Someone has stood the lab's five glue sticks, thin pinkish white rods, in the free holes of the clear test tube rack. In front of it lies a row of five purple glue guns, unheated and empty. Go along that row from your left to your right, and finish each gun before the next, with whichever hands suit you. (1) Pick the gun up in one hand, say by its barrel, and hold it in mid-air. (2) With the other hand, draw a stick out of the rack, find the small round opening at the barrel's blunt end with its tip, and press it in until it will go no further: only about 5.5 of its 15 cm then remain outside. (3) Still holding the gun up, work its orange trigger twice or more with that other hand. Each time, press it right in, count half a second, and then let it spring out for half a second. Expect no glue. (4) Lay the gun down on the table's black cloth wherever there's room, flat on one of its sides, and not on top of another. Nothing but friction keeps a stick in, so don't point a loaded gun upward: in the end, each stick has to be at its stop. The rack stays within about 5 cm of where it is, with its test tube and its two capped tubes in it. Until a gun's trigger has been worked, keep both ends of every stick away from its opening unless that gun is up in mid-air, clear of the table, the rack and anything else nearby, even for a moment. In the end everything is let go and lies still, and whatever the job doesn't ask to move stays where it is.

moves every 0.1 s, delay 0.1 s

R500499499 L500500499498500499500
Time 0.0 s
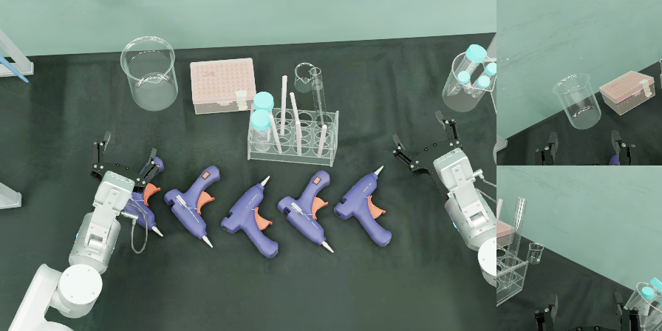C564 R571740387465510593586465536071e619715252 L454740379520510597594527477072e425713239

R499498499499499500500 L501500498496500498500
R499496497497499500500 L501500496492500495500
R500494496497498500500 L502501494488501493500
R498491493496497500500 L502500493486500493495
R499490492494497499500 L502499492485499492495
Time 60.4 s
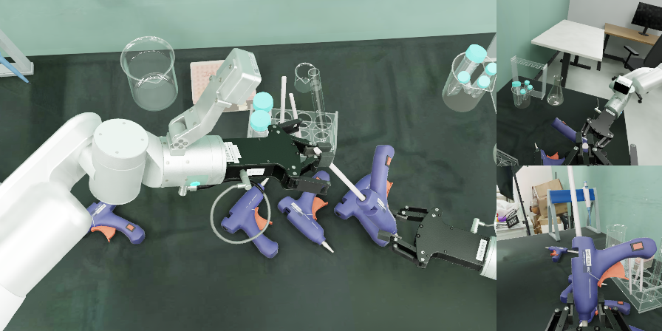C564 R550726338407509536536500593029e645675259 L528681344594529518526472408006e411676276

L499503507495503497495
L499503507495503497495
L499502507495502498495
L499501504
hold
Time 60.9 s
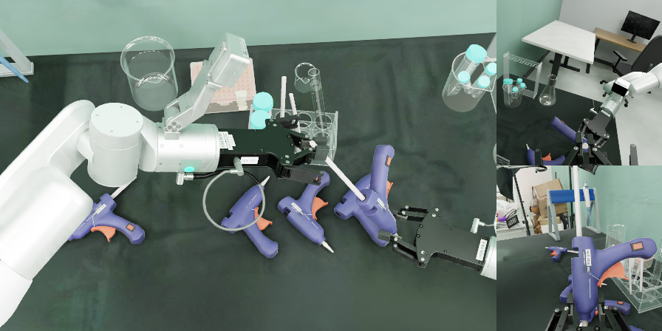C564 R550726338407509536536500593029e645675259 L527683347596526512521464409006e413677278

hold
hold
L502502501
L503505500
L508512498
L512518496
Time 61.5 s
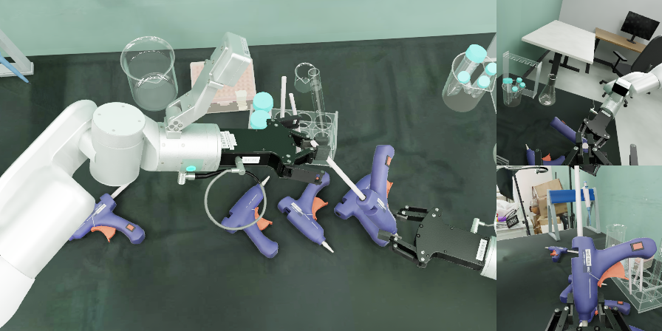C564 R550726338407510536536500593029e645675259 L528685347596526512521464409006e414678278

L516523494
L517525493
L516525493
L516524493
L513519495
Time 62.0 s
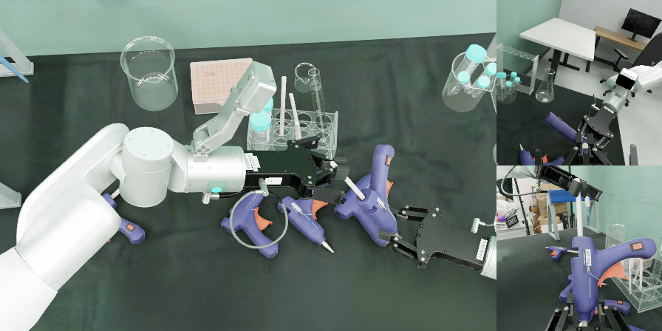C564 R550726338407510536536500593029e645675259 L536696344596526512521464409006e417682279

L509515496
L506509498
L504507498
L502504499
L501502499
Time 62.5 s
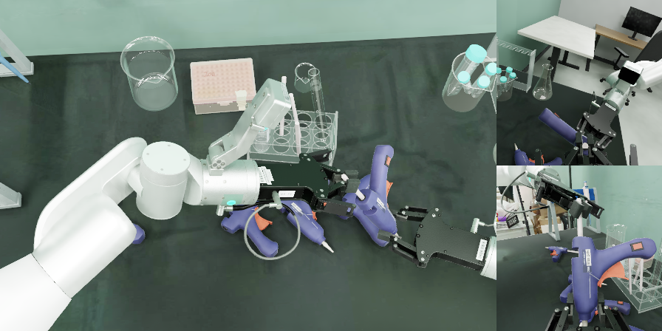C564 R550726338407510536536500593029e645675259 L539700343596526512521464409006e419685279

L501501500500500500514
hold
L498500500500500500519
L496498500500500500511
L487493500500501500523
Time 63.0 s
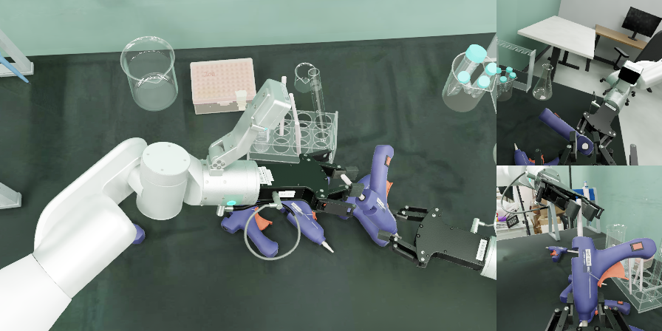C564 R550726338407510536536500593029e644675259 L538700344596526512521464409026e418685278

L480488499499501499519
R500499500502498501490 L480490501498501495519
R500498500503497501490 L485494500496502492510
R500497501506495501490 L492502501493503491508
R499494500510492501490 L498505501492503489500
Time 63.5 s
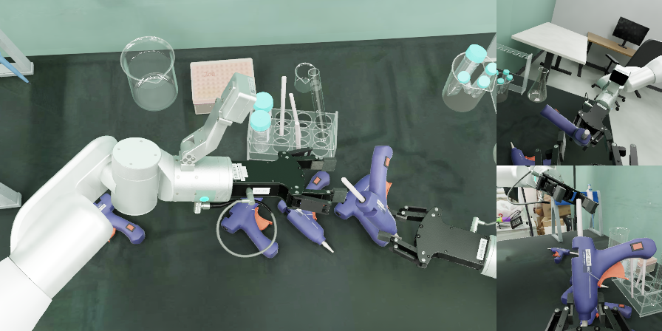C564 R550724337405506531531496595029e643677260 L531697343598517506513457411053e417685276

R498493500513490502490 L502507501492504488506
R498492501514489503490 L502508500491505489500
R498493501514489503490 L501507501491505489506
R498492502515490504490 L501507501492505489500
R498492502515490505490 L502508501492506489505
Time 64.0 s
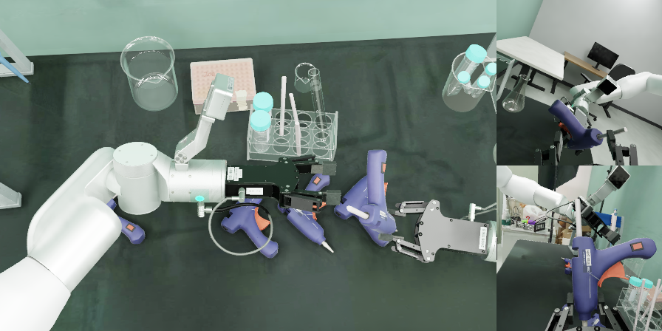C564 R549720336401495511512472595029e638682267 L531699342600496496494444417061e423690279

R497493502514491506490 L502508501491507489500
R497493502513492506490 L502507501491507490506
R498494501512493506490 L502507502492506491500
R499496503508496504490 L506505501493506491505
R499498503505498502490e491512502 L509504499493506492500
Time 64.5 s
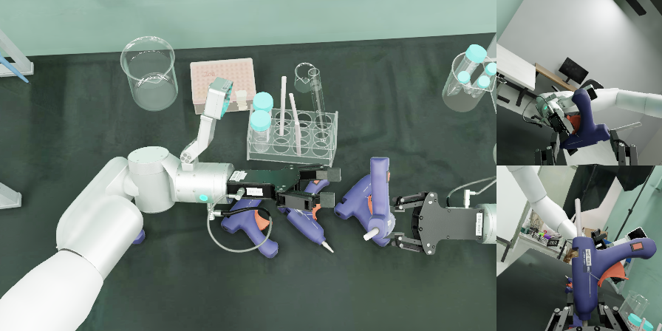C564 R548716335401484494503452588029e631688274 L532702342596477485473436428068e434694283

Re495510498 L518499497496504495500
L522496497498502498500
R500503500 L520494496
R500502500 L516494497
L514494496
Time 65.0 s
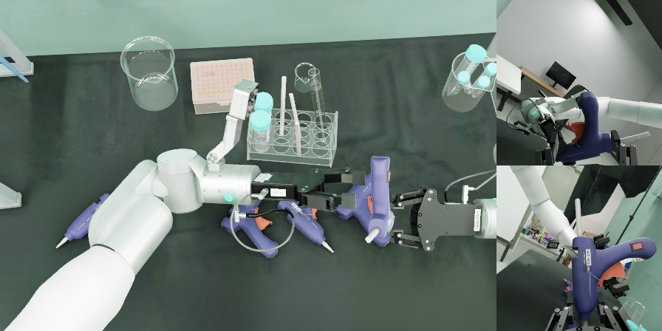C564 R547716336402483493503450587029e629691274 L541701341594472482468435432070e441696286

L511495496
L509496497
L508496498
L507496498
Re499505497 L507496498
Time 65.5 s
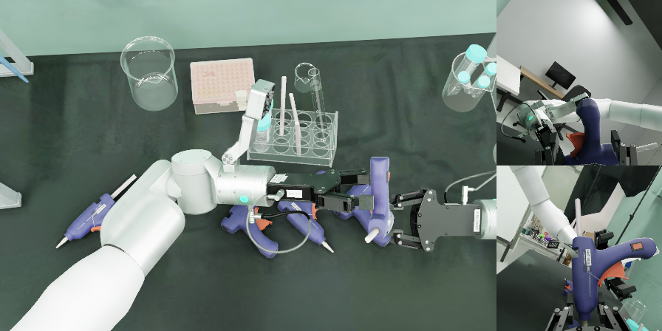C564 R548716336402483493503450587029e629691274 L546700340594472482468435432070e443696286

Re499506497 L507496498
L505496498
L502497499
hold
hold
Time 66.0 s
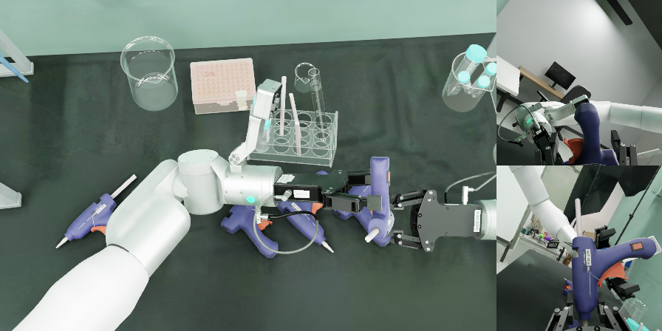C564 R548716336402483494503451587029e629692273 L547699340594472482468435432070e444697286

hold
hold
hold
hold
hold
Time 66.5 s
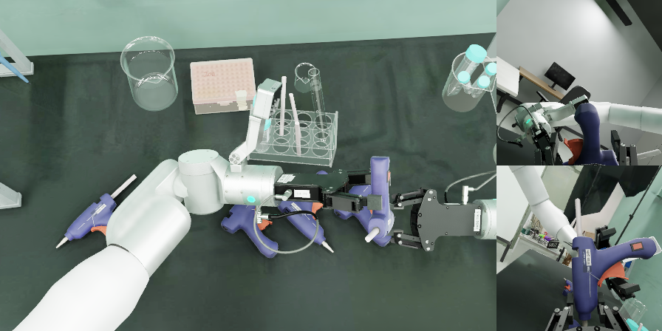C564 R548716336402483493503450587029e629692273 L547699340594472482467435432070e443697286

L499498499500500500488
L498496497500500500488
L498497499500500500460
L499499500500500500460
L499500500500500500471
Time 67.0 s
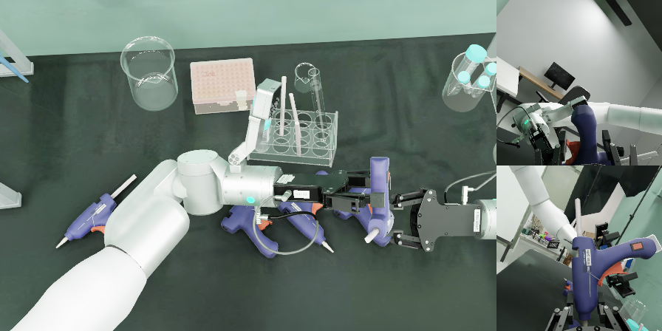C564 R548716336402483493503450587029e629692273 L547698339594471482467435432029e443697286

L499500500500500500489
L500500500500500500490
L500500500500500500490
L499500500500500500490
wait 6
L500500501500500500540
L500500501500500500540
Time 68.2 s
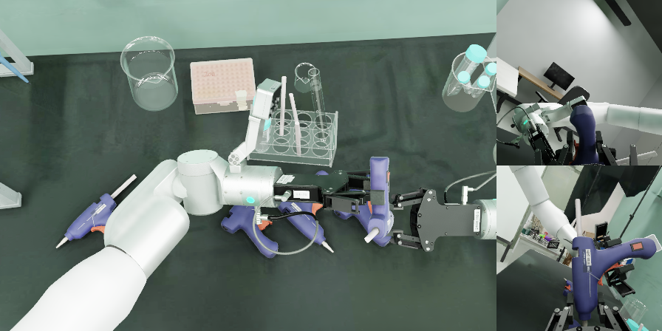C564 R547716336402483493503450587029e629692273 L547697339594471482467435432037e443697286

L501501501500499500531
L501500500500500500511
hold
hold
hold
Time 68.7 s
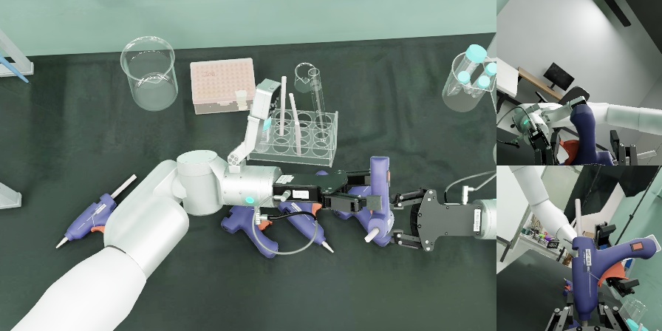C564 R548716336402483493503450587029e629692273 L547698339594471482467435432068e443697286

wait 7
L500500500500500500460
L500500500500500500460
L500499499500500500462
L500499499500500500482
L500500500500500500490
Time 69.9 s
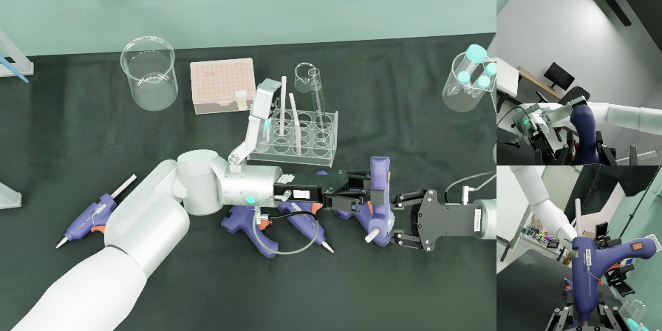C564 R548716336402483493503450587029e629692273 L547698339594472482467434432028e443697286

L500500500500500500490
L499500500500500500490
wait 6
L500500500500500500540
L500500500500500500540
L501500500500500500533
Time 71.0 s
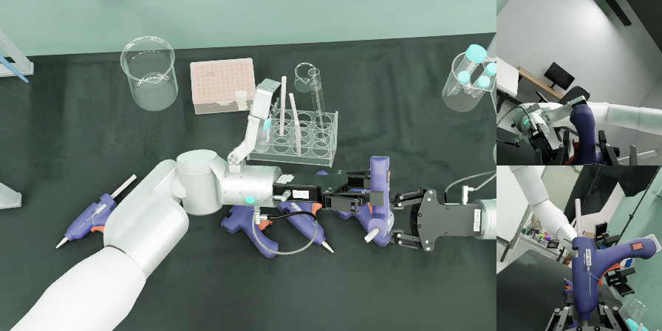C564 R548716336402483493503450587029e629692273 L547698339594472482467434432057e442697286

L501500500500500500514
hold
hold
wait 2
L495502501
L490503502
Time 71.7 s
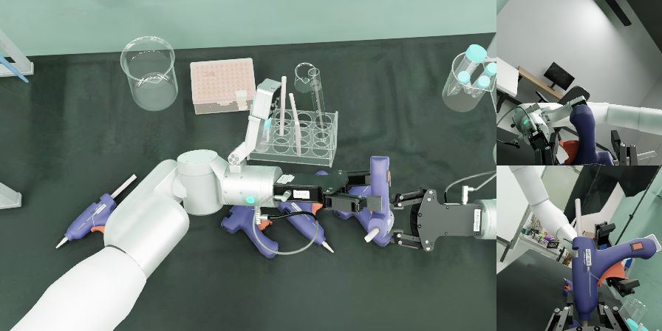C564 R548716336402483493503450587029e629692273 L547697339594471482467435432070e441696285

L480506505500498501500
L473508506501497503500
R498502499499500498490 L467508507503494506500
R495505498499500496490 L465506507504492508500
R497503498 L477503504502495505500
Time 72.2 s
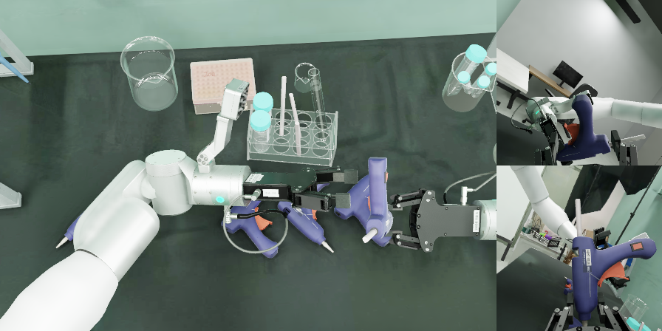C564 R547717335401486494501451587029e630691273 L533701342597479489478435428070e432695281

R492505497498501494490 L479502503503494506500
R486511495497501488490 L474502504504490510500
R481514491497501484490 L465502506505488513495
R480515491497501483490 L465501504506489513495
R479515489497501483490 L466501504506490513494
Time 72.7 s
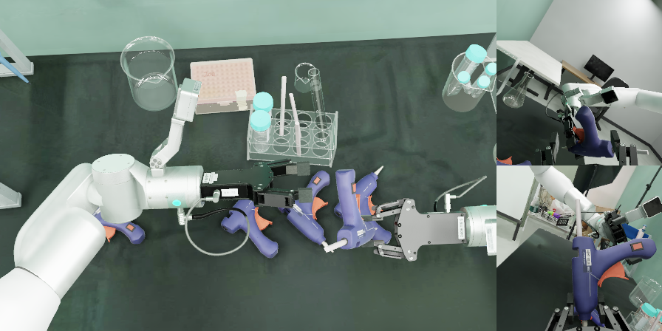C564 R540725333400508496493456590029e634687271 L520702345600498505502438421066e417689272

R478515490497501483490 L466502505505490513500
R478515490497500482490 L466501505505490514500
R478515490497500482490 L466500505506490514500
R478514490497500483490e497499505 L466499505506490514500
R477514490496500483490e494502508 L466501505506491515500
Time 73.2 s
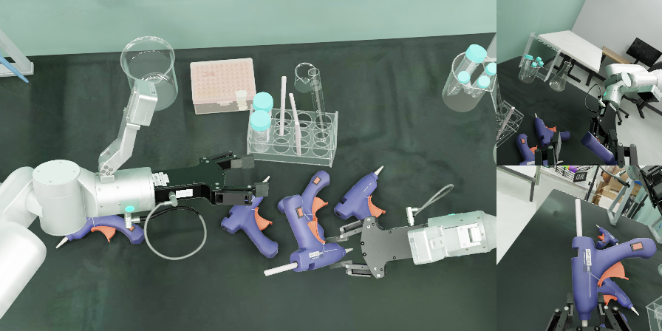C564 R530735328409541497482467593029e635683272 L503704348595521524532449420064e404680261

R475513490496500483490 L466500506506491515494
R475513490497500483490 L467499506505491515494
R475514490497500483490 L467500505505491515494
R475514490497499483490 L467499506505492515500
R475514489497499483490 L466500506505492516500
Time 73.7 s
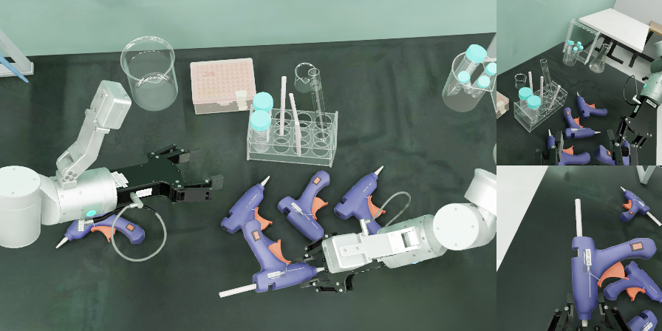C564 R519744323427569494475482595029e628684280 L485705351580543541556468424056e398671252

R475515489496499483490 L466499506505492516500
R477518490496498485490 L467499505504493516500
R481520494498499487490 L469499506503493515500
R489514497499500492490 L481498504503496509500
R493513497499499497490 L487498502502497507494
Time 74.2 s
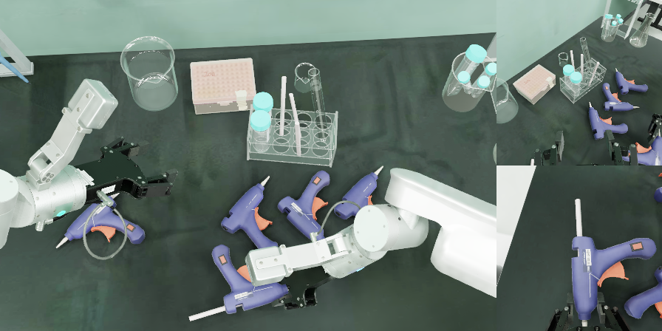C564 R510753319446584490472494596029e616685290 L470706354561558553571489430056e395666247

R497516500500500497490 L487500502501497507494
R497517498 L488499502502498506500
R496514498499500498490 L490499502502498505500
R498509499 L494499501501499503500
R499507499 L497499501500499502500
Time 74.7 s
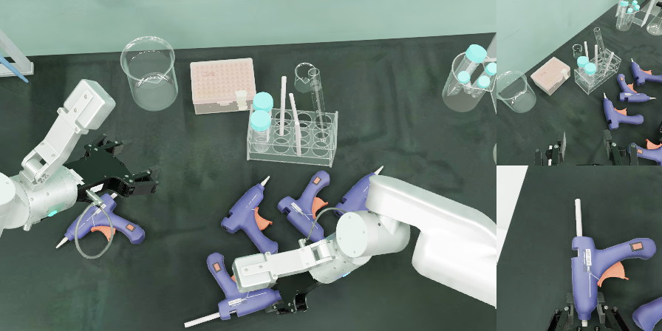C564 R508759319449585489472495596029e612687292 L465706355554563557574497433051e394664246

R500508499 L496499501
R500509499 L497498500501500501500
R499508499 L497499500501499502500
R499508499 L496499501
R499506499 L499499500
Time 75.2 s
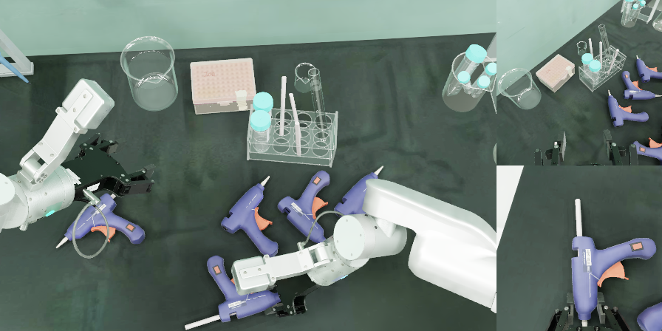C564 R508763319449585489472496596029e611688292 L463706355551564558575499434051e394664245

R500505499
R500503500500499500518
R500502500500499500518
R500501500500500500515
hold
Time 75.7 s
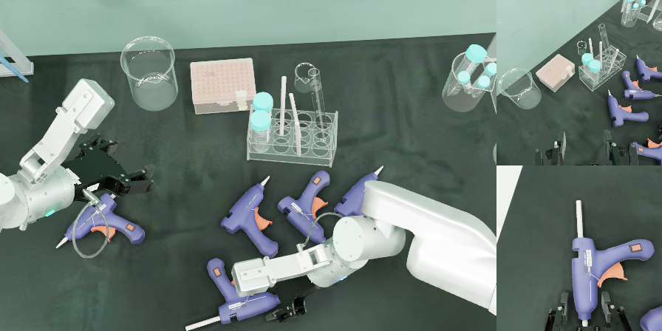C564 R509764319449585488471496596045e611689292 L463706355551564558575499434051e394664245

hold
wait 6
R500499500 L501501500501502502500
R500497500 L502502501502503503500
R500494500 L506505501503506506500
R500491501 L508507501504509508500
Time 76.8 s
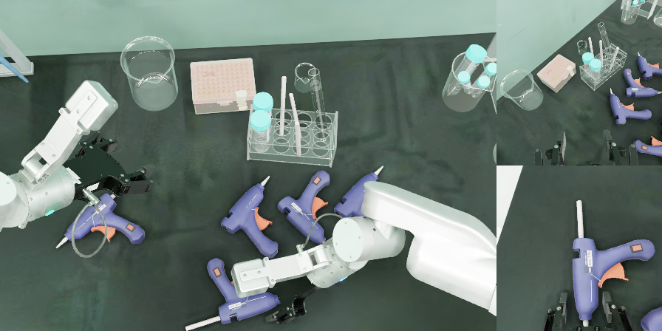C564 R509764318449586488471496596045e611688292 L463707356549565557572506431051e394664247

R500487502 L510508501505511510500
R500484502 L510510502506512511500
R501481503 L512510502506513511500
R502480504501502500500 L511510502506513511500
R504479507501503500500 L511509503506513511500
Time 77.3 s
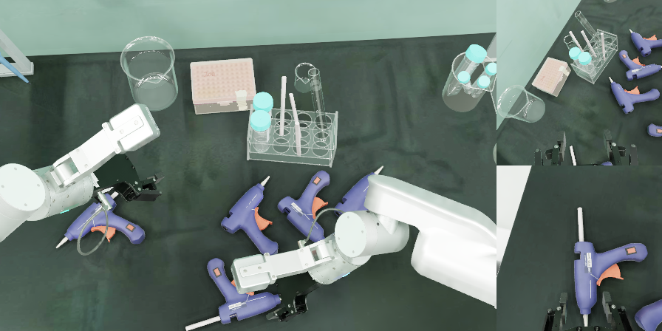C564 R509757318450586489472496596045e613686292 L468711357548569554552528419051e396665252

R505478507501503501500 L511510502506513511500
R508479509501504501500 L511510502506513511500
R510480509501505501500 L511510502506514511500
R512481511501507501500 L511510502505514511500
R513482513502507502500 L510510502505514511500
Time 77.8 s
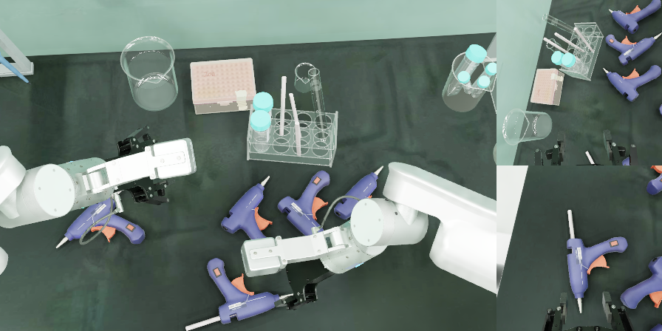C564 R513748322448585494480495598045e618683290 L473716358545573551523545414051e398666258

R515484514502508502500 L511510502506514511500
R516485514501509502500 L511510502505514510500
R516486512500508502500 L511511501505514510500
R516487513501508502500 L509510503505514511500
R516486513501509502500 L510511502505515511500
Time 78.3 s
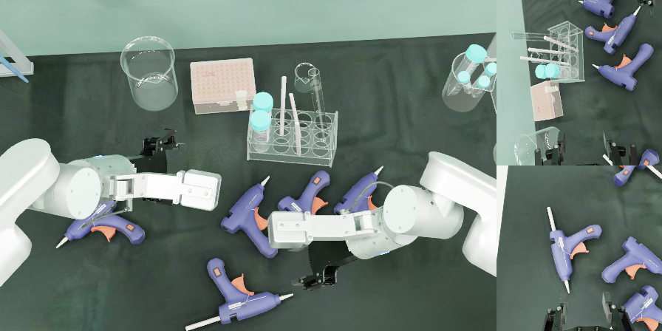C564 R521741329445583503495492600045e624681286 L477721359542577547490556418051e401666264

R517486512501509502500 L511510503505515510500
R517486513501509502500 L510511501504515510500
R516487513500508502500 L510510502505514510500
R516486513501508502500 L510510502505515510500
R517486513501509502500 L511511501504515510500
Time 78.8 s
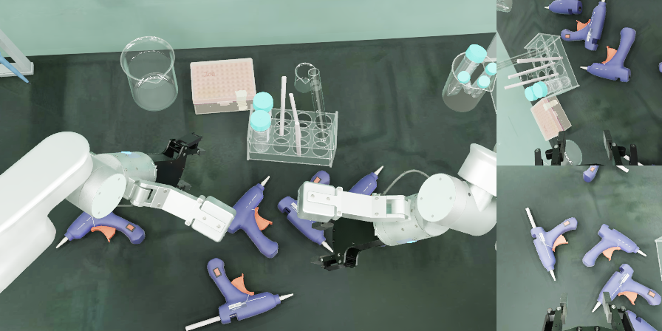C564 R529734335444582513510491599045e630679281 L482726360540581543458558431051e405666271

R517486512500509503500 L510510502504515510500
R516486513501508503500 L510510502504516510500e510504512
R517487513501508503500 L509510503504515509500e510505511
R516487512501508503500 L511511502504515508500
R517487513501509503500 L510512501504516509500
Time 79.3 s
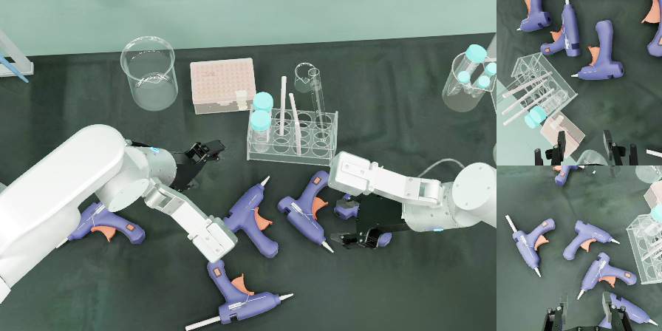C564 R537727341442578522525491596045e635678276 L487731362537584540431553452051e409667277

R516486513500508503500 L510511502504516509500
R517486512500508503500 L510510502504516509500
R517486514501508503500 L510511502504516509500
R517487513501508504500 L510510502504516509500
R517487513501508504500 L510510502503516509500
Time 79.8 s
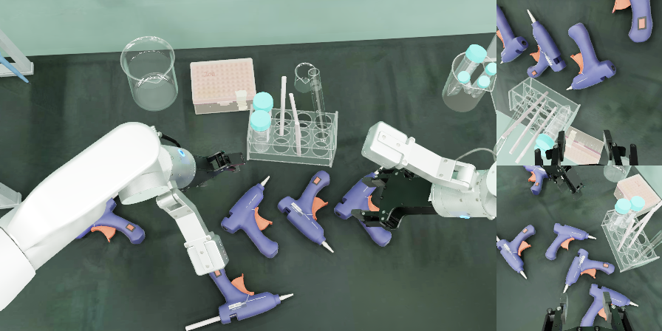C564 R544721347441575531539493592045e638677271 L492736363534587536412543479051e415666283

R518487513501508504500 L510510502503516508500
R517486513500508504500 L510510503503516508500
R517486513500508504496 L509511502503516508500
R518486514501508504500 L510510502503516508500
R518487514501508504500 L509511502503516508500
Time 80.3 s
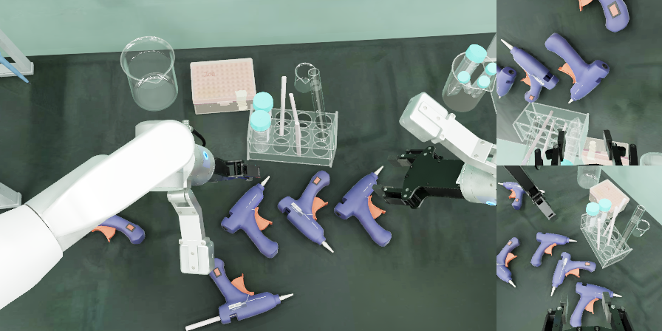C564 R552714354441570539552496585042e641675267 L497740364531590531405529510051e421665289

R517486513501508504500 L510510502503517508500
R515487512501507504500 L509510502503517508500
R515488511501507503500 L510510502503517508500
R513490510500506503500 L509510502502517507500
R511491508500505503500 L510510502502517507500
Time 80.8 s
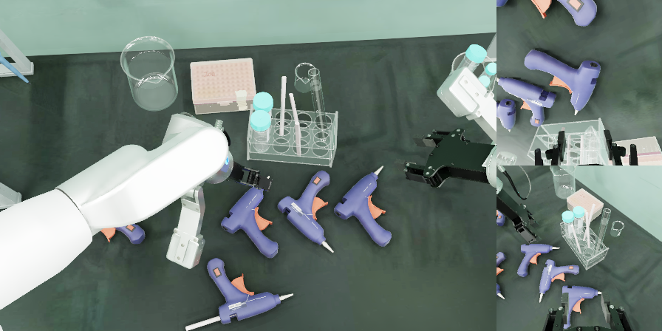C564 R559708359442566547562499579042e643674264 L502745365528592527410515541051e429664294

R509493507501504502500 L508512503502516507500
R508494506501503502500 L509513501502515506500
R504496504 L504509501501508504500
R503497503 L502509500500504503500
R502497502 L501510501500503502500e508494504
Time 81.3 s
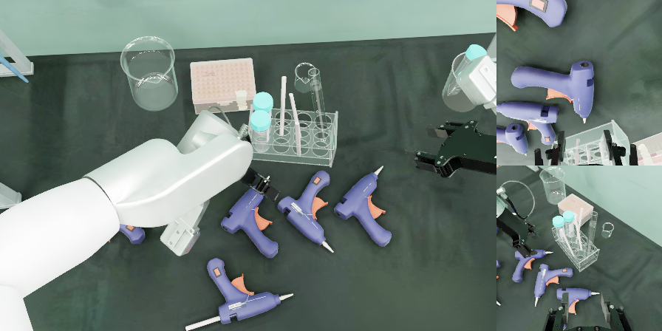C564 R562707361442565550565500576042e643674263 L505750366525594525420506559051e435663298

R502497502 L501510500500503501500e508493504
R502496502 L500508501501503502500
R501496502 L500506501
R501497502 L501506500
R501497501 L500508500
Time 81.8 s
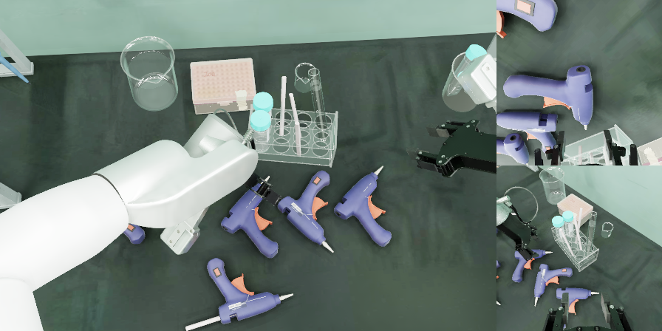C564 R562707362442565550565500576042e643674263 L505753367524594525422504562051e438662299

R500497501 L500510499
R500497501 L500507499
L500503499e503497501
L500502499e502496501
hold
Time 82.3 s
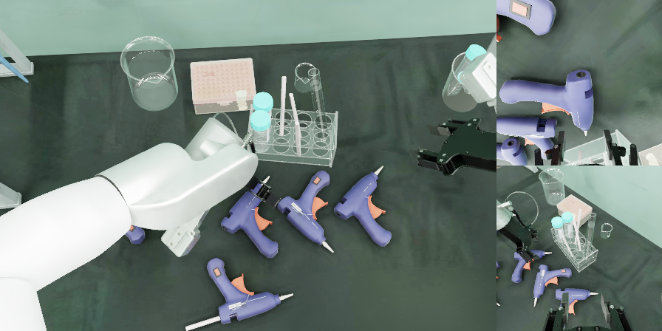C564 R563706362442565550565500576042e643673263 L505755366524594524422504562051e439662300

hold
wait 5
L500506500500501500500
L501512500
L500520498
L501524498
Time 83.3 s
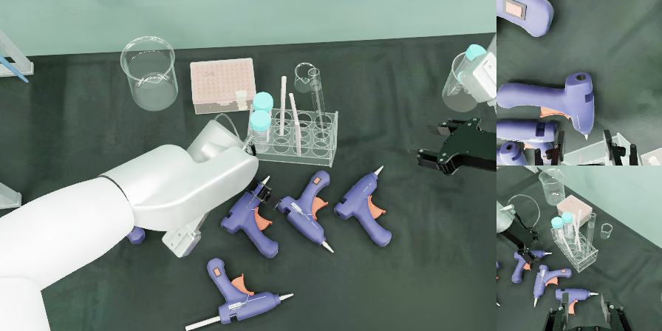C564 R563706362442565550565500576042e643673263 L506759366525594524422504563051e440663300

L500518498
L499511498
L499505500500500500460
L499503500500500500460
L500501500500501500462
